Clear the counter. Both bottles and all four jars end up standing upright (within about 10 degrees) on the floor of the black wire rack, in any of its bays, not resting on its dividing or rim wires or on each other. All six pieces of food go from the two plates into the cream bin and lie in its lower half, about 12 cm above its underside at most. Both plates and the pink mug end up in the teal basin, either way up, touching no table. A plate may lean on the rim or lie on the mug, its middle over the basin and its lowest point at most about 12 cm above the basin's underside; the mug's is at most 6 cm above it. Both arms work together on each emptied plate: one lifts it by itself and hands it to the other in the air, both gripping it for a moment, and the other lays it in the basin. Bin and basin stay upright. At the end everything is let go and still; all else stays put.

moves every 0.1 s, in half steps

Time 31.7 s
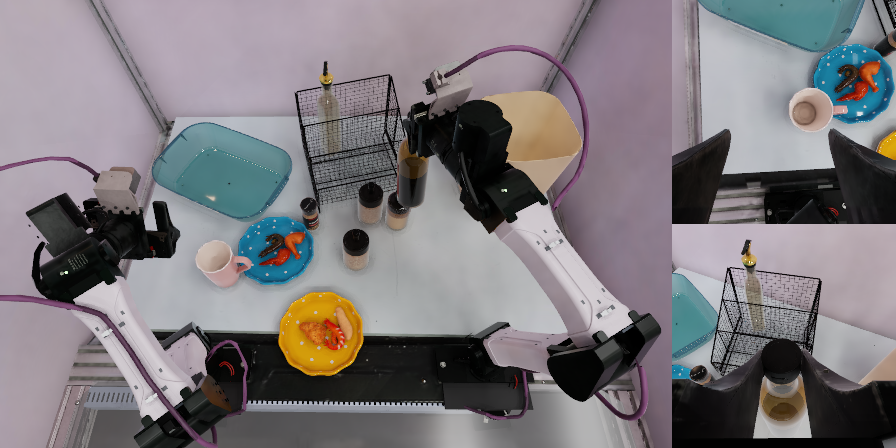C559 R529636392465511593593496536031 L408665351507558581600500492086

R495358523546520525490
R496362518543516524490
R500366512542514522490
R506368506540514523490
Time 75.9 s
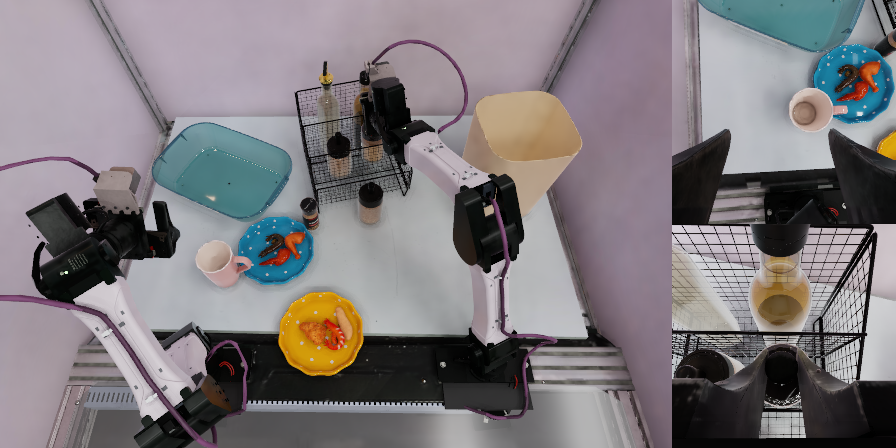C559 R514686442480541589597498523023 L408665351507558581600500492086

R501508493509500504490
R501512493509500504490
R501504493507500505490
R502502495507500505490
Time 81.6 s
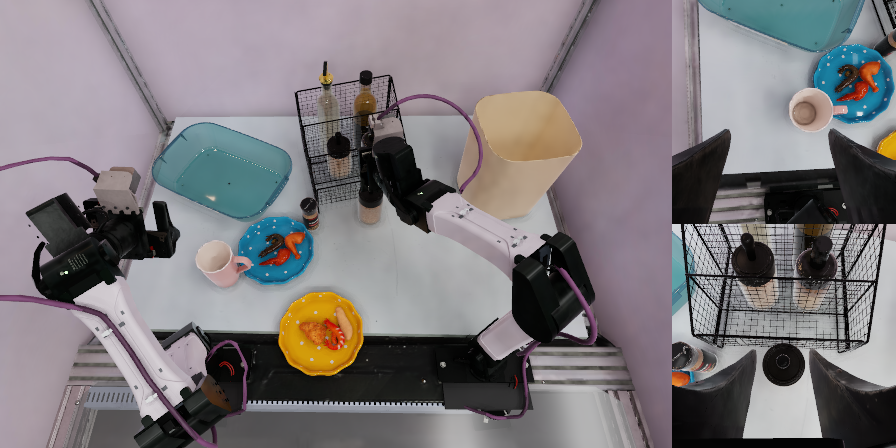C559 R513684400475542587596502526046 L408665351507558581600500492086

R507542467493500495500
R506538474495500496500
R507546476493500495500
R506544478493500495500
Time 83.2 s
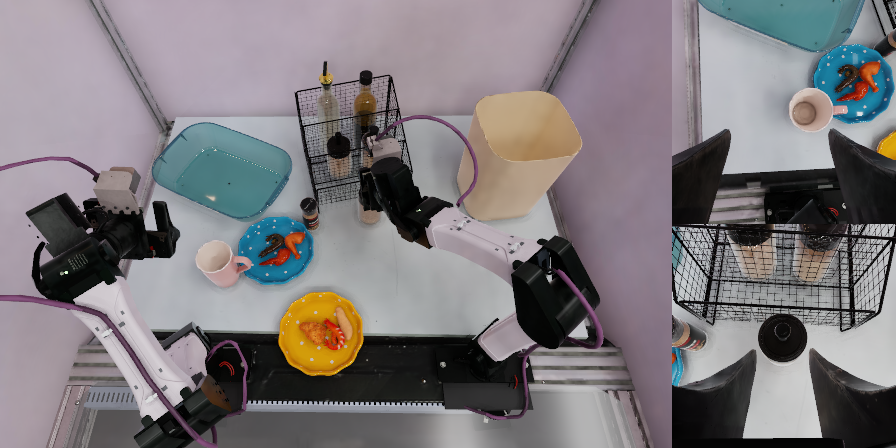C559 R515694395477546586596499527046 L408665351507558581600500492086

R500500500
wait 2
R496514514
R492526527
R492528527
R491540533
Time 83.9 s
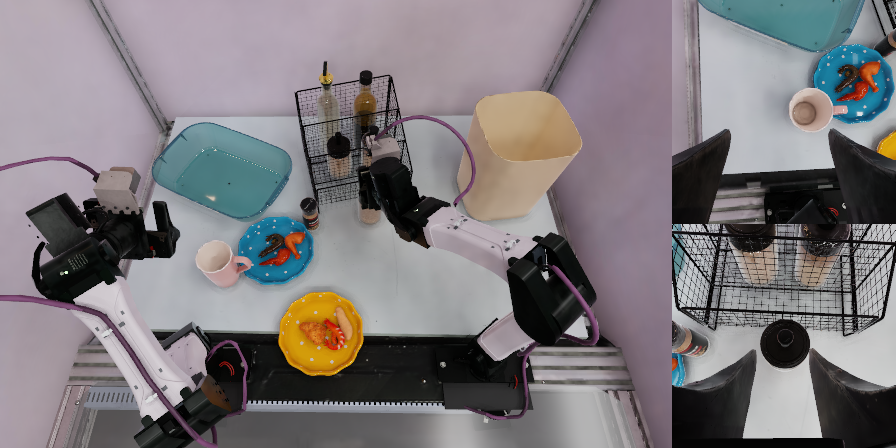C559 R513695396476545586596499527046 L408665351507558581600500492086

R491542533
R492538534
R494532531
R496526530
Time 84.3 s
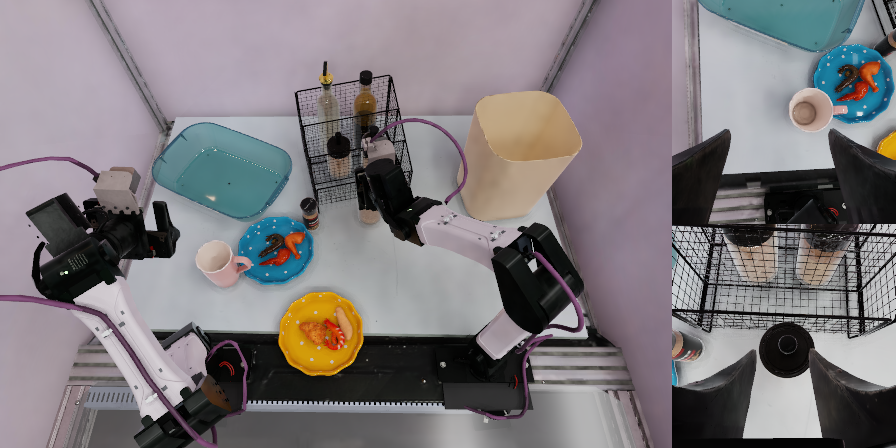C559 R512699399477546586597499526046 L408665351507558581600500492086

R495520528
R495522528
R495522528
R495522528
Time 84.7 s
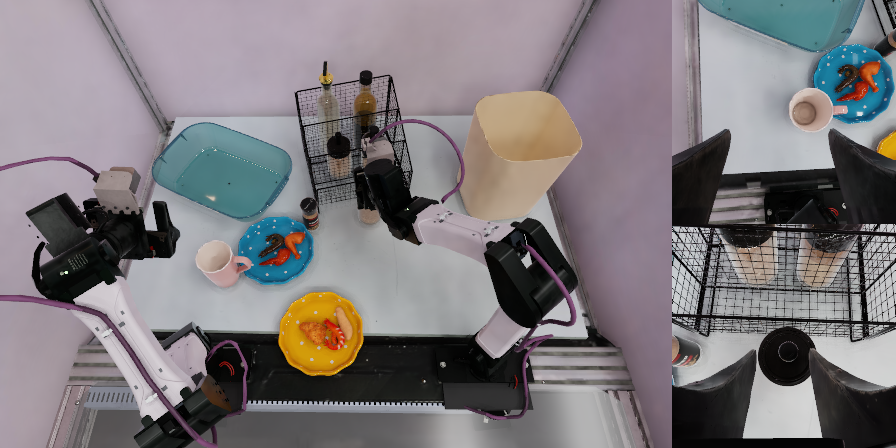C559 R512702401477546586597499526046 L408665351507558581600500492086

R495518528
R496512525
R496506523
R497502520
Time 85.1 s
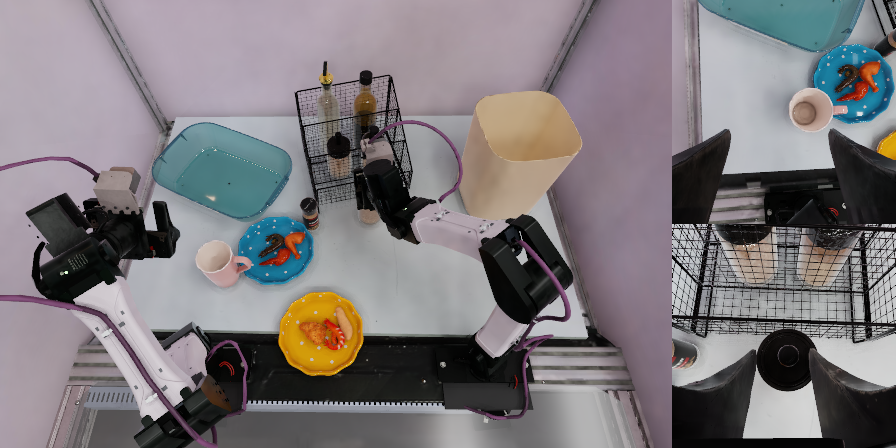C559 R512703402477546586597500526046 L408665351507558581600500492086

R497502520
R497502515
R498502508
R497500504
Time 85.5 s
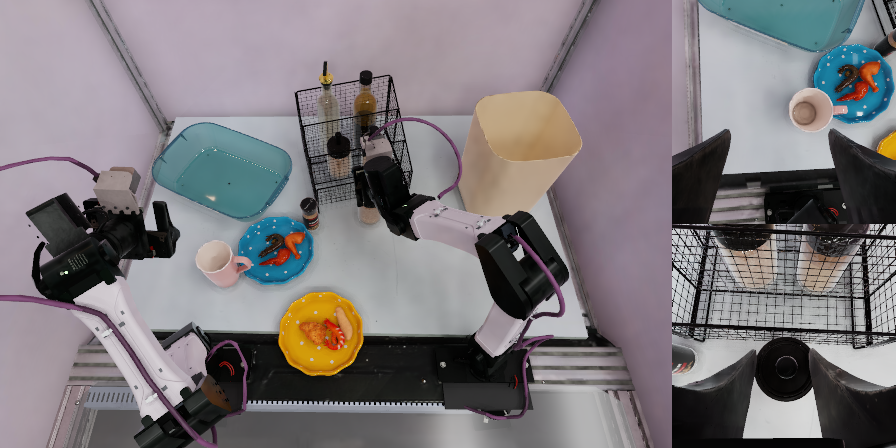C559 R511704404477546586596499527046 L408665351507558581600500492086

hold
R500498500500500500460
R500500500500500500460
R502500499500500500468
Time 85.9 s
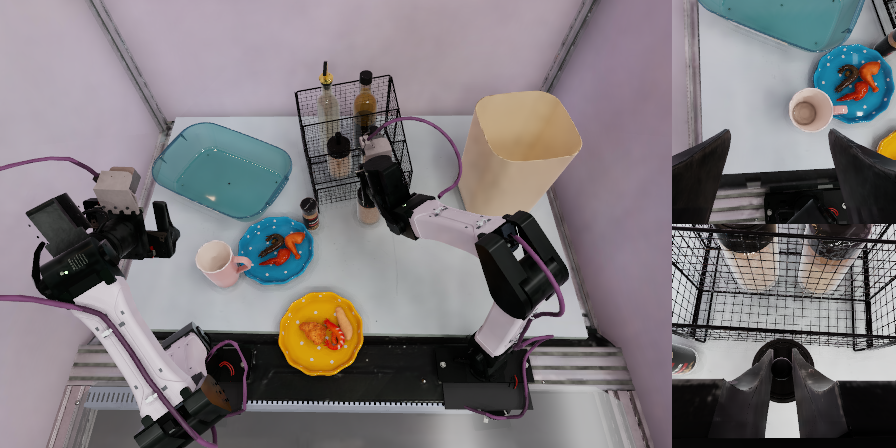C559 R511704404476546586596499527015 L408665351507558581600500492086

R502500499500502500486
R502502499500502500486
R502502499500500500486
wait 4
R508480486
R516460475
R527428458
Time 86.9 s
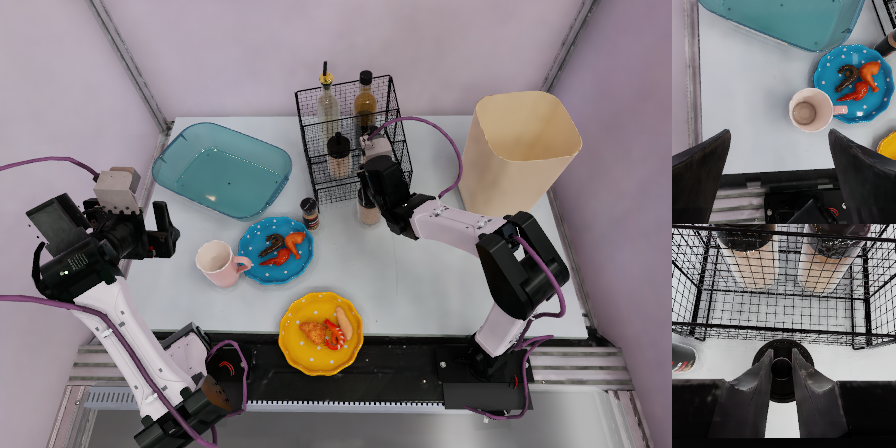C559 R512703403476547585596499528015 L408665351507558581600500492086

R536396441
R538364456505502504490
R536346478507504505490
R532344505506506506490
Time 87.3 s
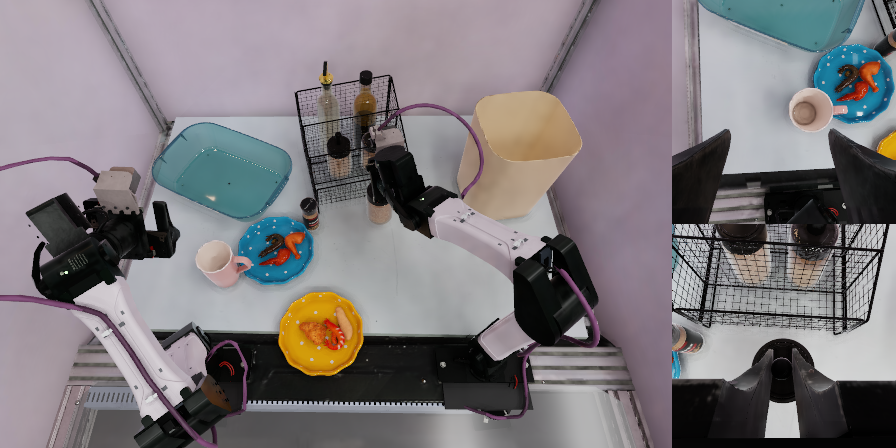C559 R517688398477548585596499527015 L408665351507558581600500492086

R535352517505508504490
R536376512503506501490
R531398506500504500490
R519438497
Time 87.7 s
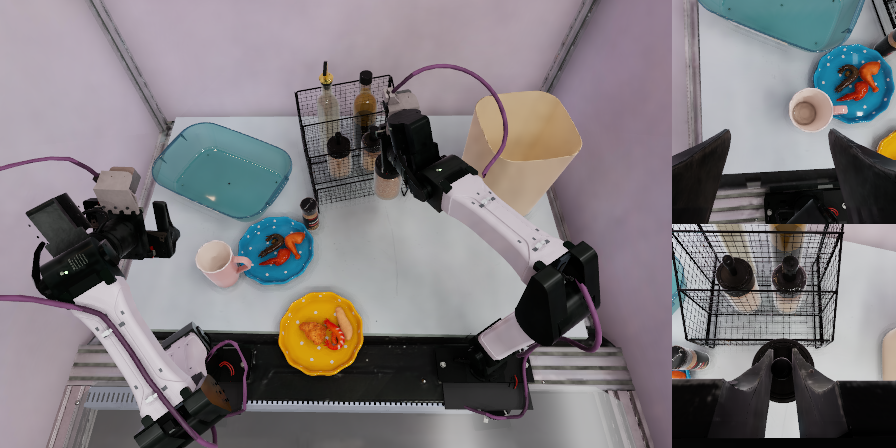C559 R521671402480545587597500522015 L408665351507558581600500492086

R510466492
R502486492
R499488494
R497480499
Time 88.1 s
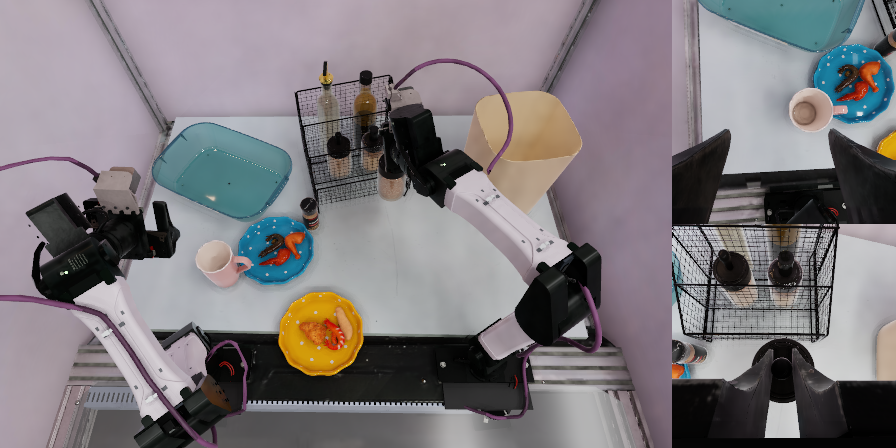C559 R523670401481549585597499522015 L408665351507558581600500492086

R496476502506500503490
R496476502506500503490
R496482502506500503490
R498486501
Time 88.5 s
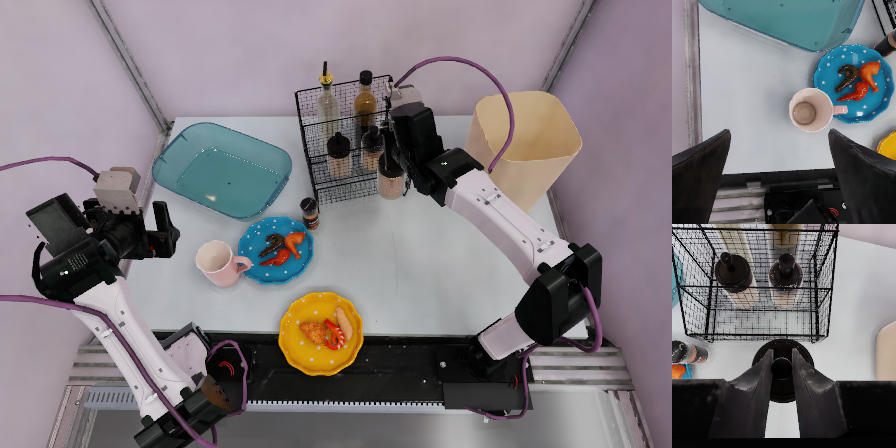C559 R522669401481548586597499523015 L408665351507558581600500492086

R498486501
R498486501
R498486501
R498488501
R499488503
R501490502
R502494499
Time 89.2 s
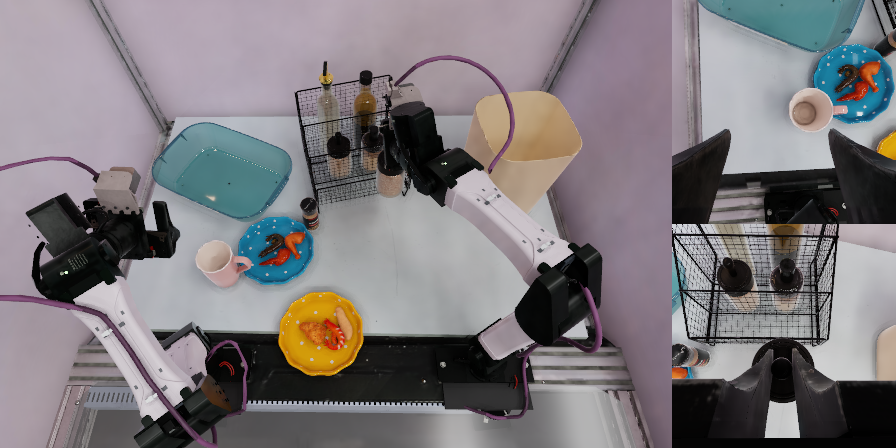C559 R522668401480547586597500523015 L408665351507558581600500492086

R502494499
R504496498
R504498498
hold
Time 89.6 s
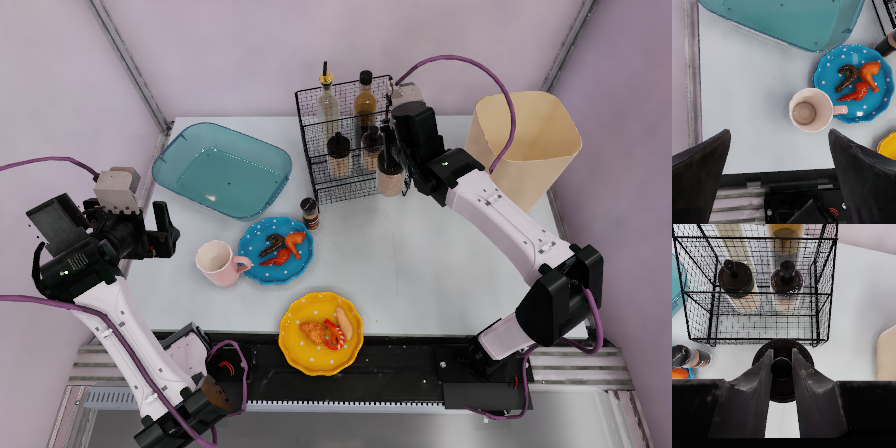C559 R522667401480546587597500523015 L408665351507558581600500492086

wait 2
R502504499
R502504499
R502504499
R502504499
R496508523
R491512546
R485516568
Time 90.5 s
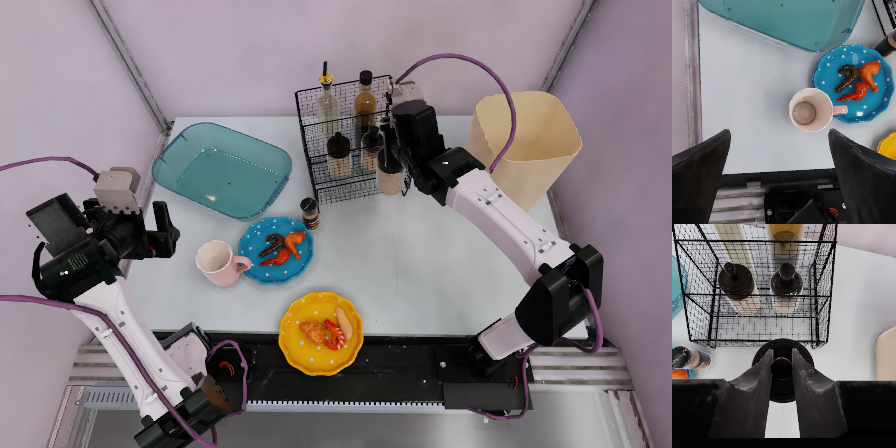C559 R522666403480545587597500522015 L408665351507558581600500492086

R479522587
R478528592
R473528588
R473522583
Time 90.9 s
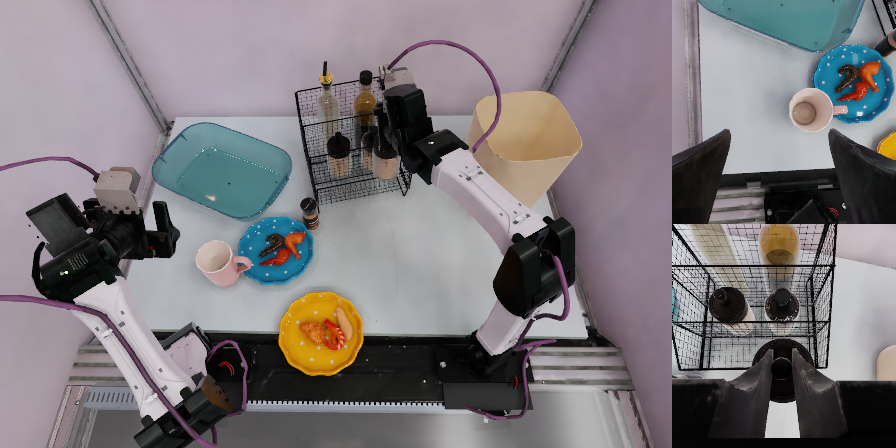C559 R520669416482546587598499520015 L408665351507558581600500492086

R475520578
R482516554
R486516533
R490514515496494500490
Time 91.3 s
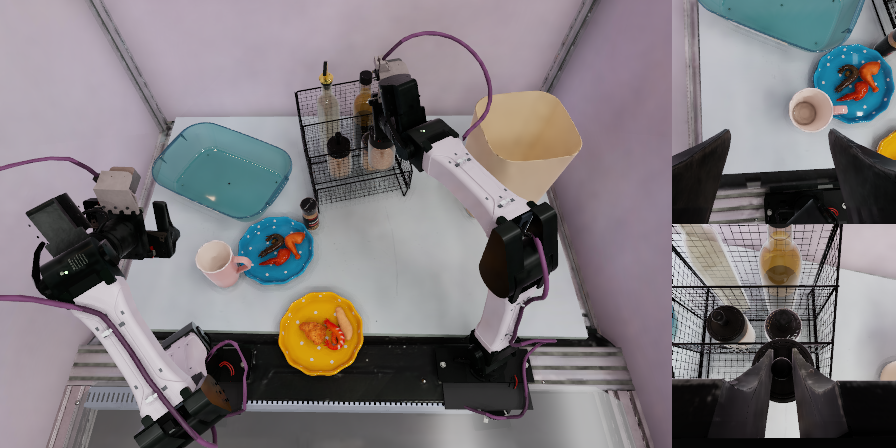C559 R518670422482545587598499521015 L408665351507558581600500492086

R491512512496496502490
R491514512
R491518509496496500490
R493542508496496500490
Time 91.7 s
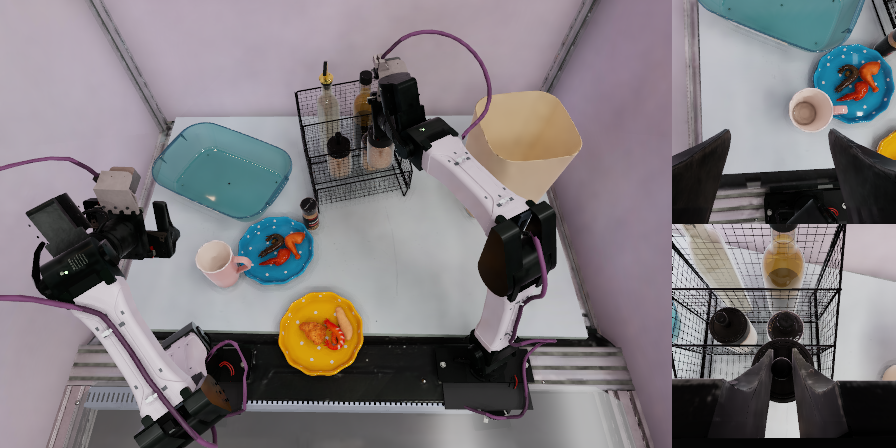C559 R517670423481545587598499522015 L408665351507558581600500492086

R497560506
R499574503
R501586497
R501560497
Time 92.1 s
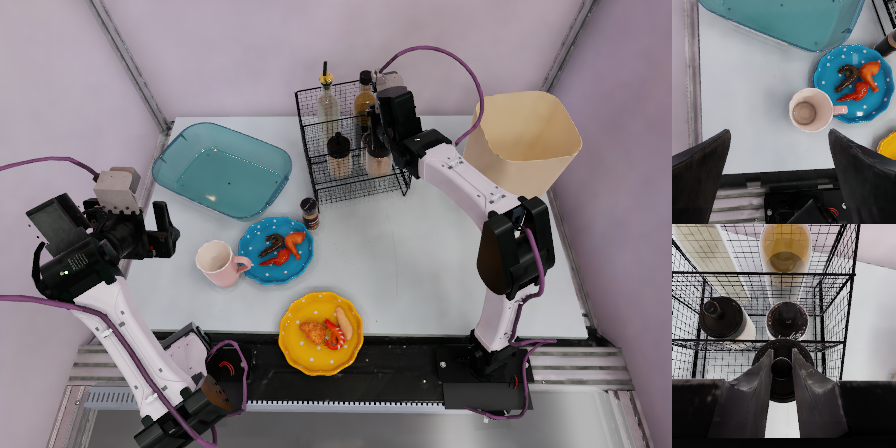C559 R517680424480547586597500523015 L408665351507558581600500492086

R503548496
R502542495
R503550494
R504540491
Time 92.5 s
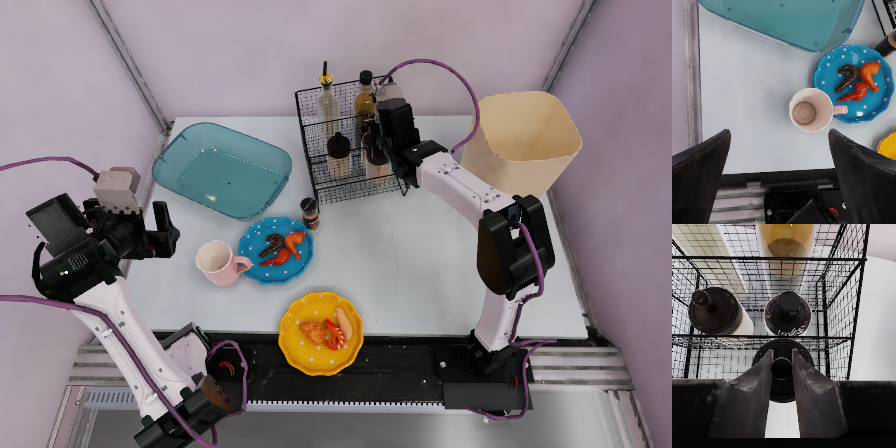C559 R517686423480547586597500523015 L408665351507558581600500492086

R502532495
R502528495
R502530495
R502534492
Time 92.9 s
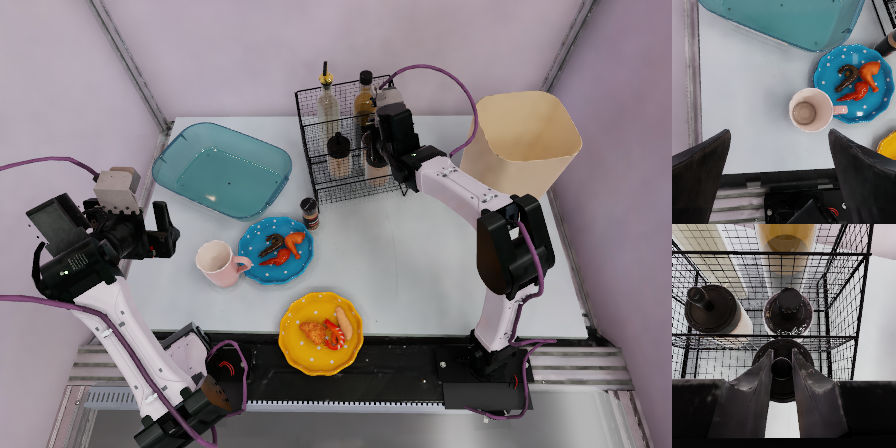C559 R517688424480545587597500523015 L408665351507558581600500492086

R502536492
R502538492
R503534494
R503530494
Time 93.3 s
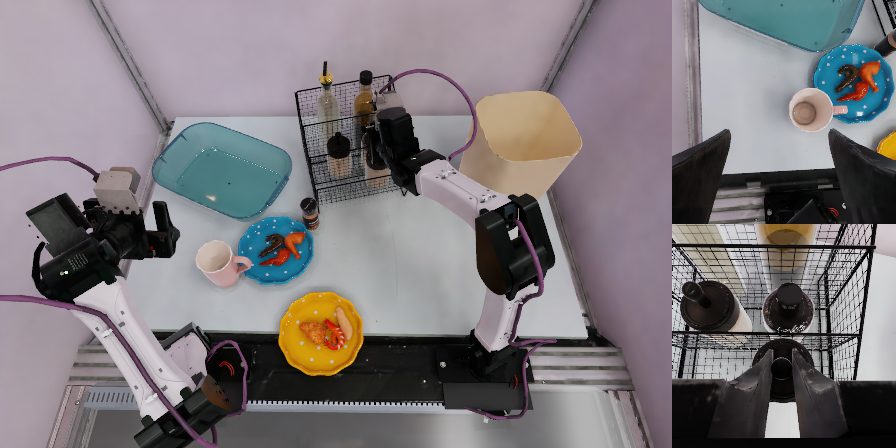C559 R517690423480545587597500523015 L408665351507558581600500492086

R503526494
R502528492
R503526494
R503526494
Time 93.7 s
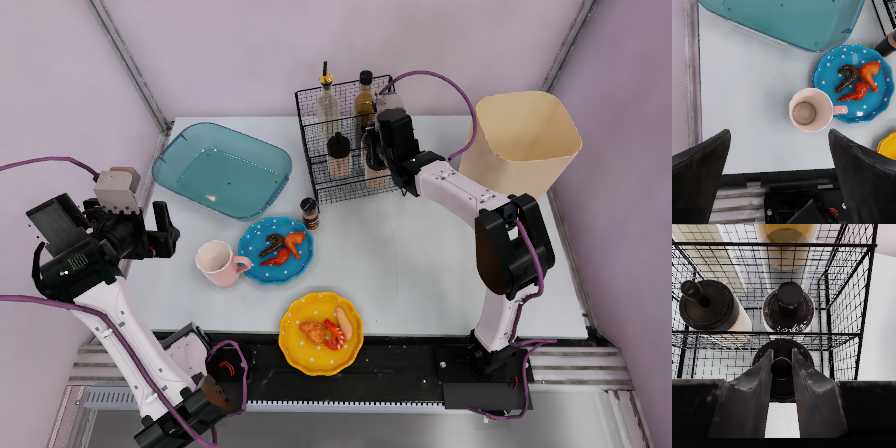C559 R517691423480545587597500523015 L408665351507558581600500492086

R503522494
R502514495
R501508497
R501506497
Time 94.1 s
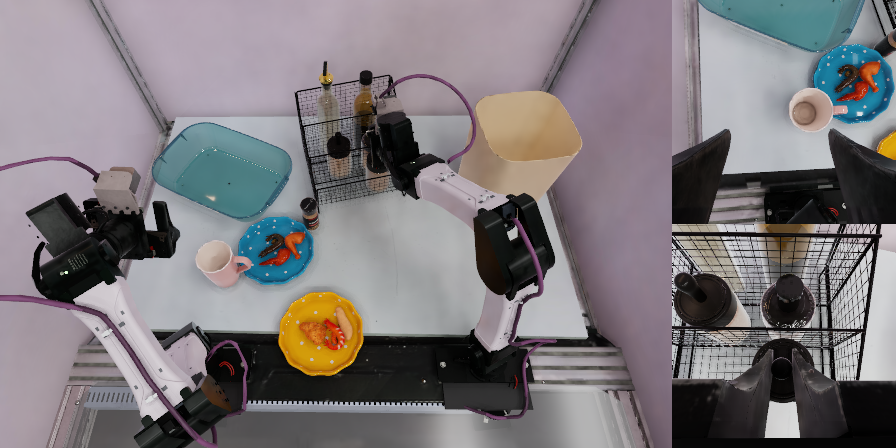C559 R517693423480545587597500523015 L408665351507558581600500492086

R501506497
R501506497
R501506497
R501506497
R501504497
R501504497
R501504497
R501504497
R501504497
R501504497
R501504497497500499531
R501504497497500499531
R501504497497500499528
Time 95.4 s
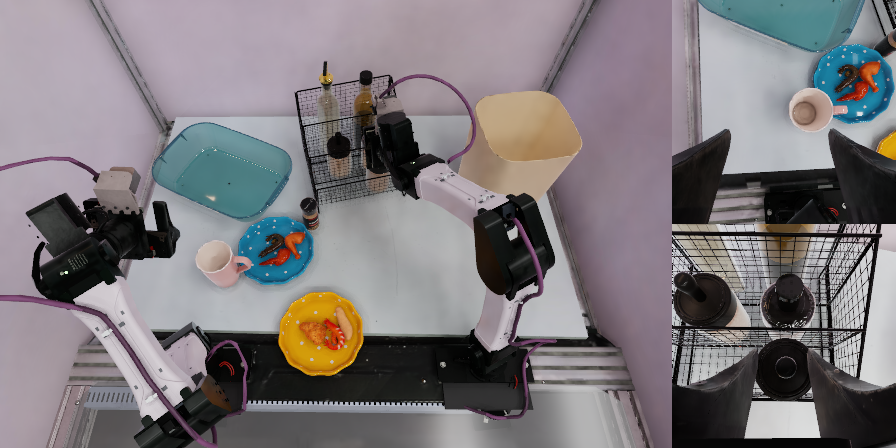C559 R517693423480545587597500523044 L408665351507558581600499492086

R501504497
R501504497
R501504497
R501504497
R505478479
R509454463
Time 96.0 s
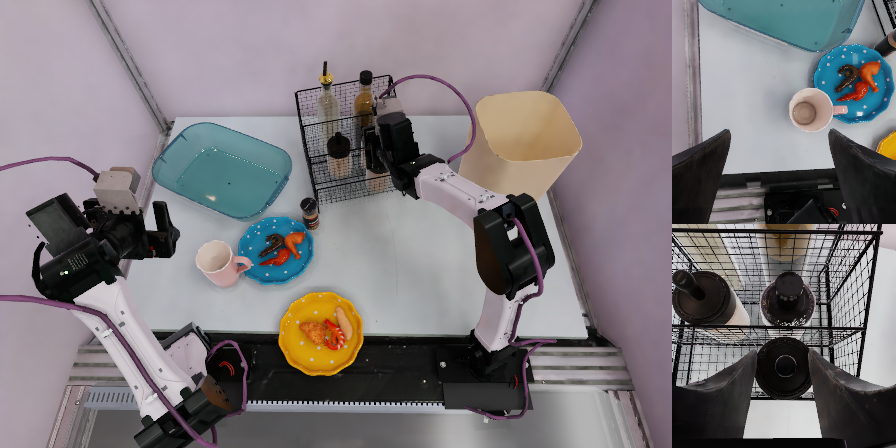C559 R518694422480547586597499523045 L408665351507558581600499492086

R511422441499500498525
R510388428503502501525
R484402426502504504517
R455436431497506504500
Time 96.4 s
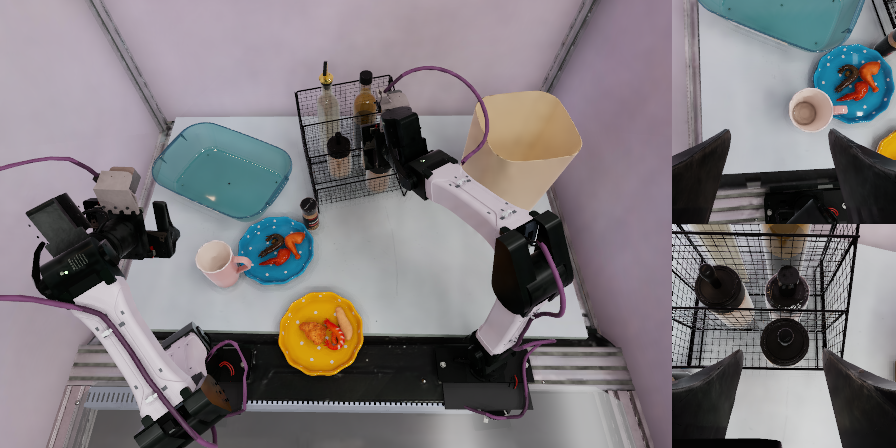C559 R519683415480547586597499523070 L408665351507558581600499492086

R437482439492508502500
R434514443487512501500
R438522450487514501500
R440524458487518501500
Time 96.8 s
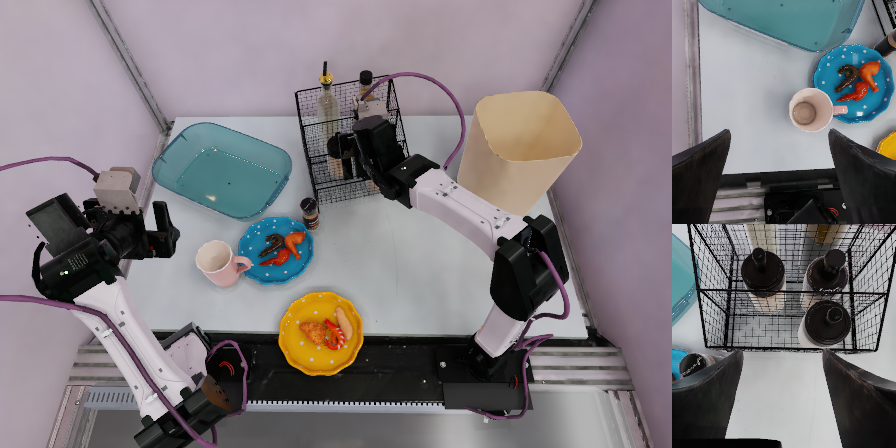C559 R506681404479550584597501524070 L408665351507558581600499492086

R438526459489518501500
R438528459489518501500
R438528459489518501500
R439528460490518503500
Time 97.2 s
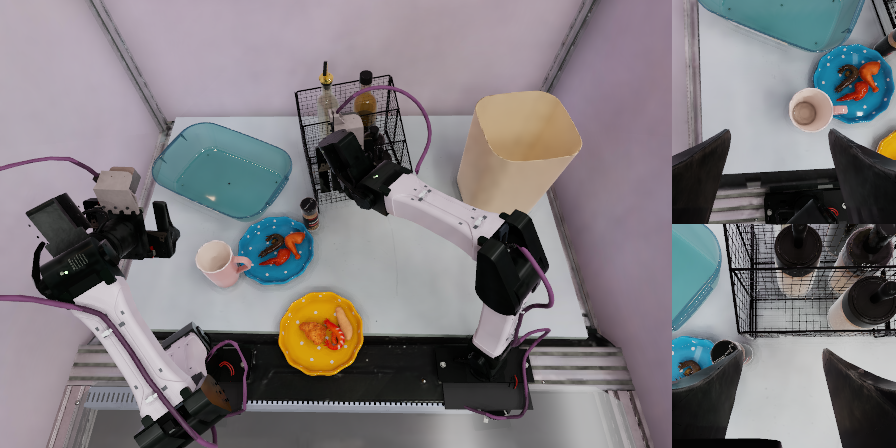C559 R494685398481555582598503520070 L408665351507558581600499492086

R440530462492518502500
R443534458492518502500
R444540460493518499500
R446544464493518499500
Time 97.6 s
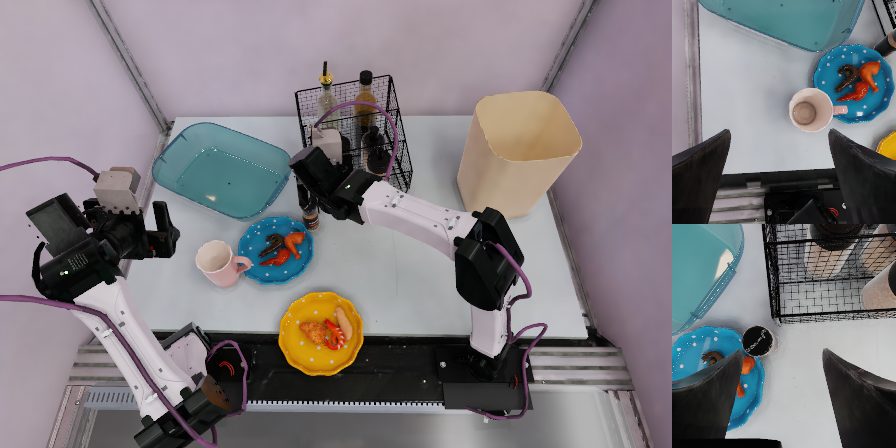C559 R483691391483558580598506516070 L408665351507558581600499492086

R469532476496518497500
R479536482497518495500
R486534487499518494500
R484534491501518493500
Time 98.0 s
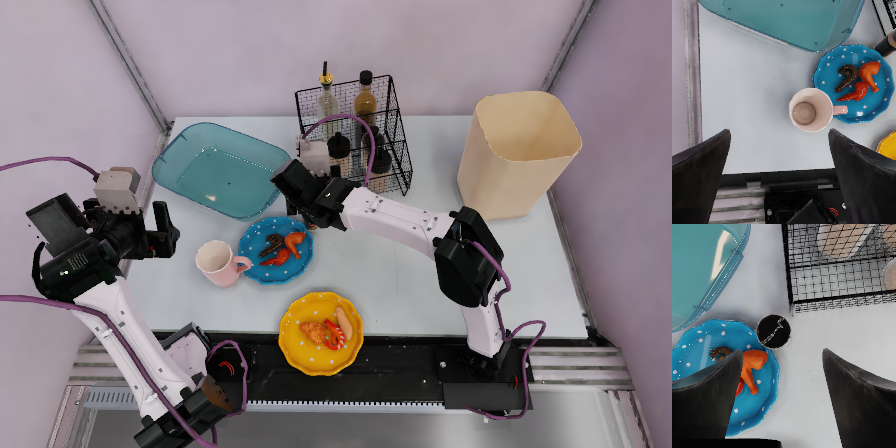C559 R478696389488561578599505511070 L408665351507558581600499492086

R487530489501514493500
R493526492501512493500
R500520496502512492500
R500516500502512492500
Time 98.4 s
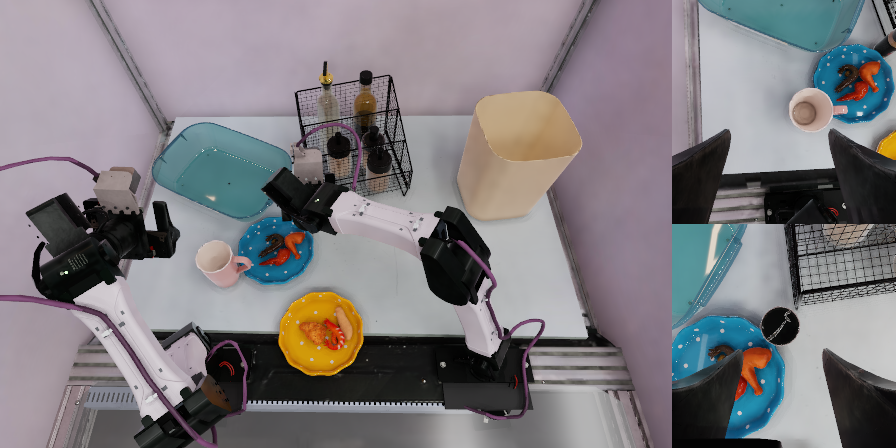C559 R476701388491562578600504508070 L408665351507558581600499492086

R499518498504512491500
R500520496504510491500
R502520495503510489500
R502518495504510491500
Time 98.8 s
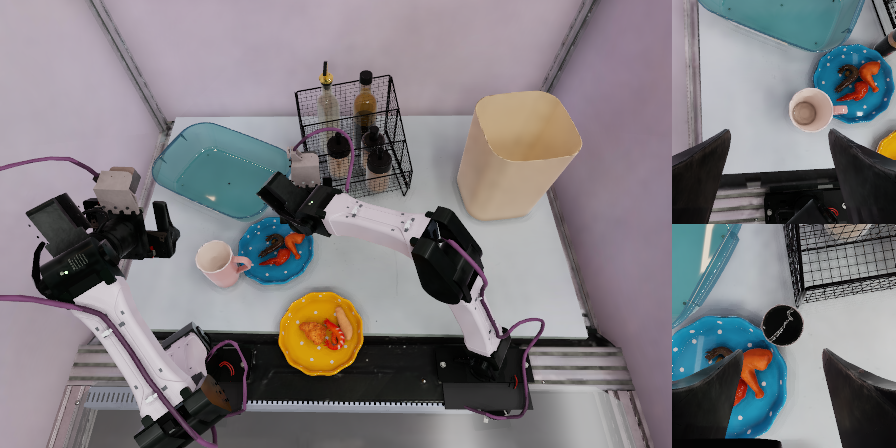C559 R475704387494562578600502506070 L408665351507558581600499492086

R503514496502508492500
R505508497502508492500
R505502497503506494500
R505500497503506494500
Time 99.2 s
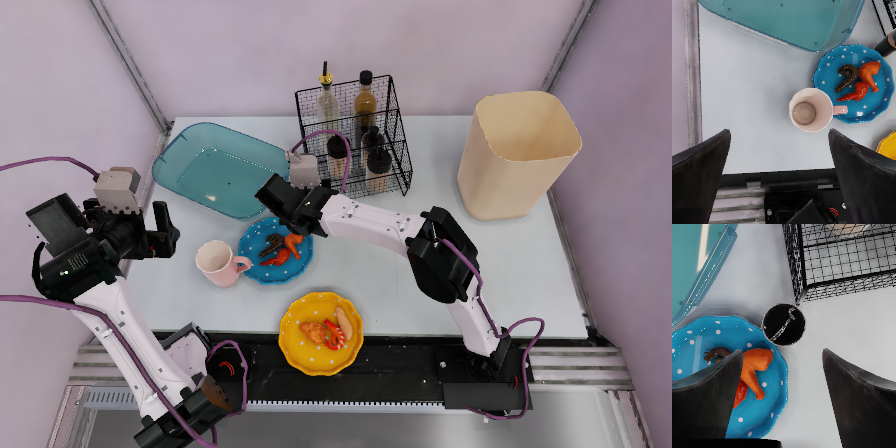C559 R474705387496563578600501505070 L408665351507558581600499492086

R507500496505506493500
R507500496505506493500
R505500497504504495500
hold
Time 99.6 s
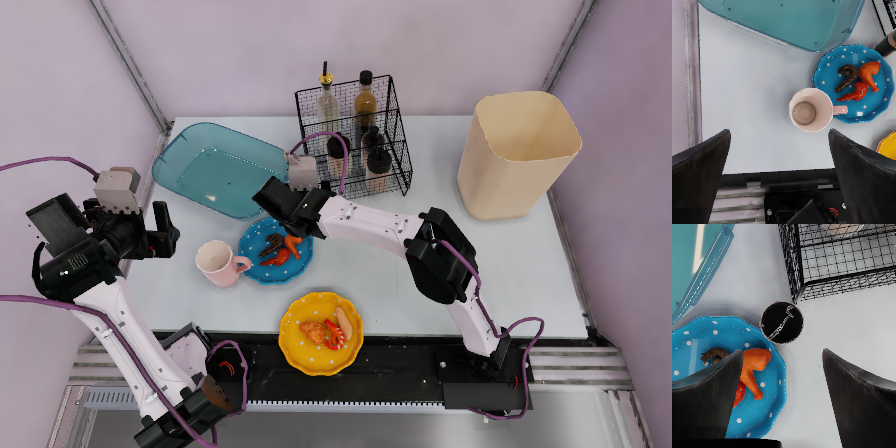C559 R475705387498562579600499503070 L408665351507558581600499492086

R503500501
R504502503
hold
hold
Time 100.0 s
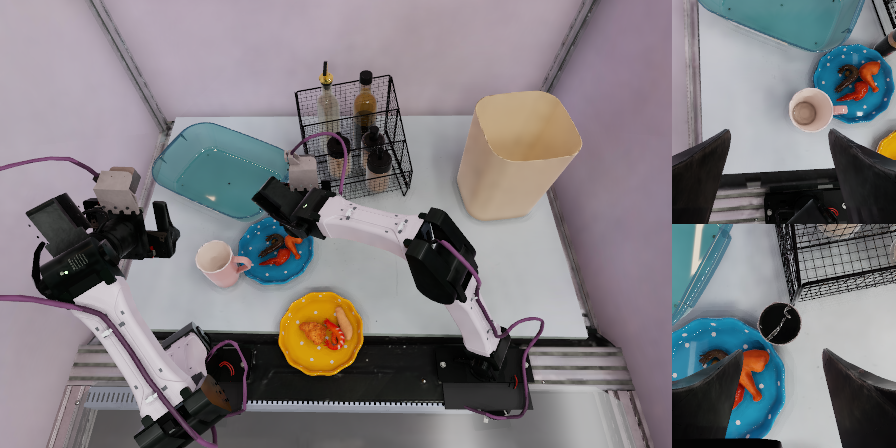C559 R475705387499561579600498503070 L408665351507558581600499492086

hold
R498516513
R497530524
R497528524
R494530531
R498526533
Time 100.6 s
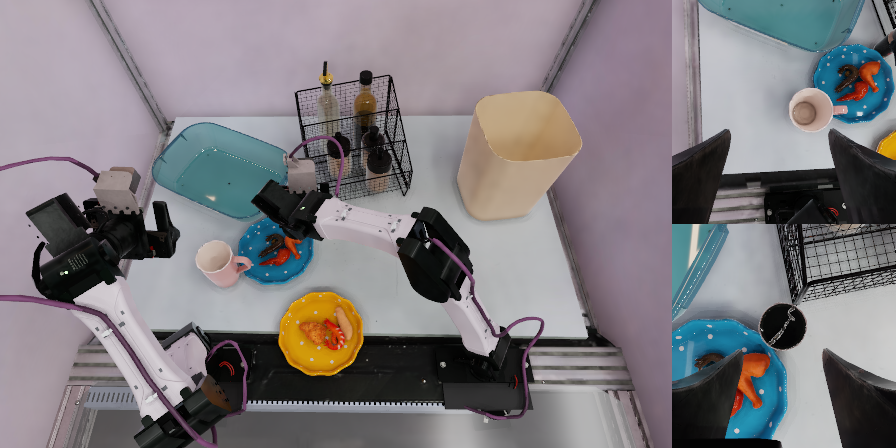C559 R474709389500561579600497502070 L408665351507558581600499492086

R497524536
R496522530
R496520525
R494516522
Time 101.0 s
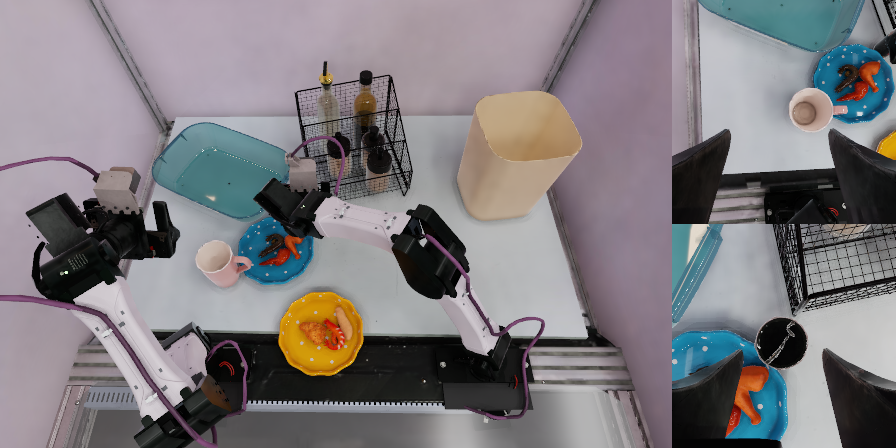C559 R474713392501561579600497501070 L408665351507558581600499492086

R494514522
R495516523
R495518523
R493514520497494504500
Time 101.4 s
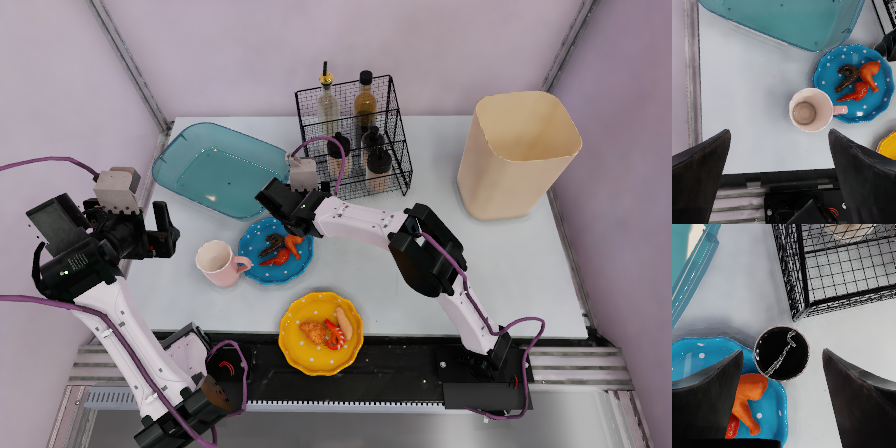C559 R475715394502561579600497501070 L408665351507558581600499492086

R493510516497494504500
R492504511497494504500
R492500511497494504500
R492500511497494504500
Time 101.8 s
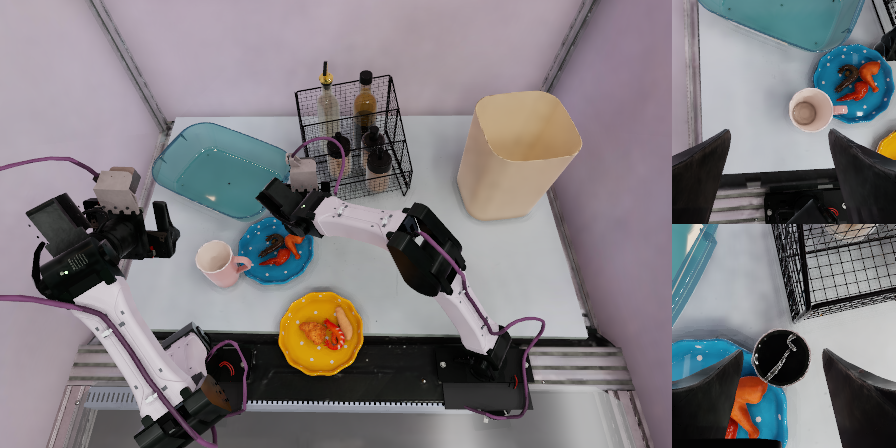C559 R474716394501561579600496501070 L408665351507558581600499492086

R492500511497494504500
R494498510
R492496507
R493496504
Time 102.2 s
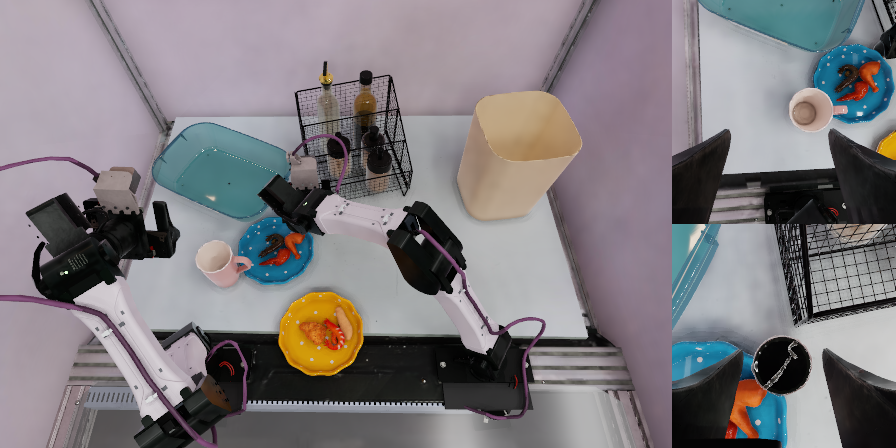C559 R474716396499562578600498503070 L408665351507558581600499492086

R494496501501500502460
R497498499501500502460
R501500497500500500460
R501502497500502500461
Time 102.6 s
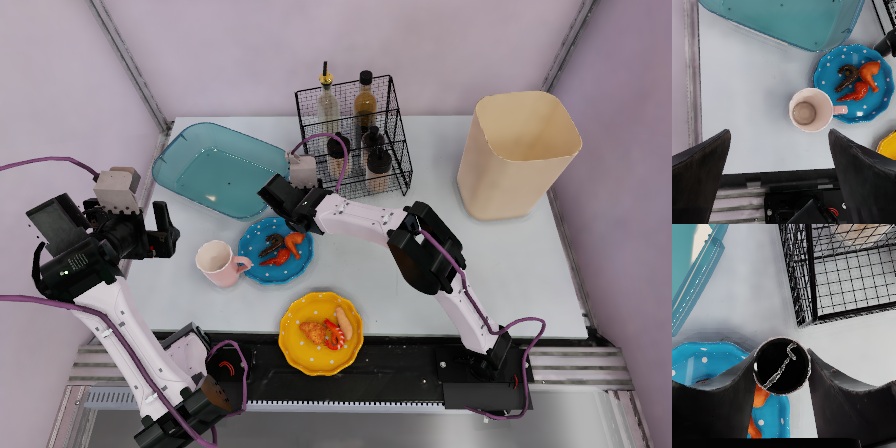C559 R473716396498562579600498503040 L408665351507558581600499492086

R501502497500502500462
R501500497500502500462
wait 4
R519472489
R535446481
R560406472500500500490
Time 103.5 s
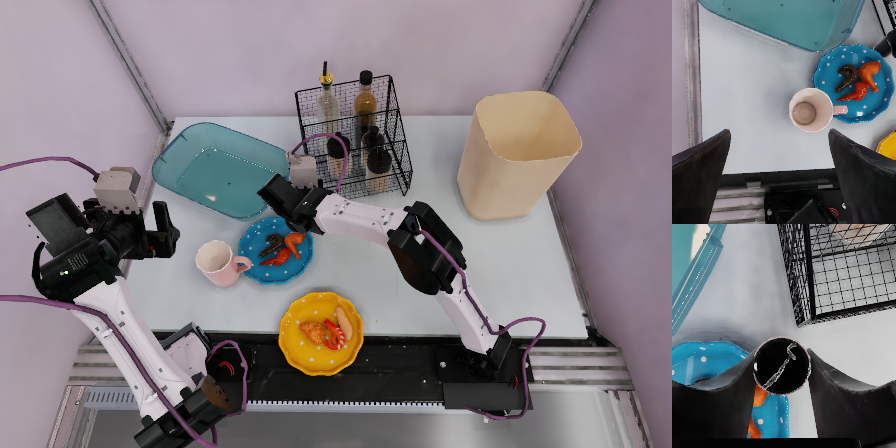C559 R475715395499563578600497503040 L408665351507558581600499492086

R581368460502496499490
R566374470
R574364484505488504490
R588378495503482501490
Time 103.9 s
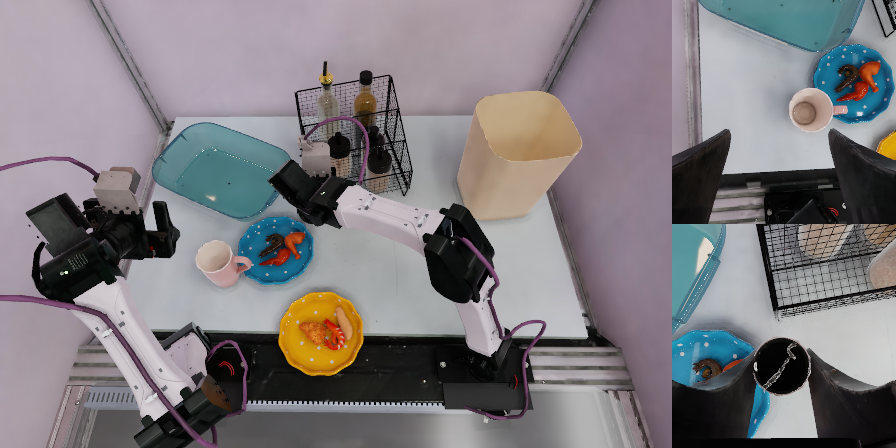C559 R483698392496561579600500505040 L408665351507558581600499492086

R611388494497474495490
R619378492499468494490
R578392505501468497490
R537416514502470499490
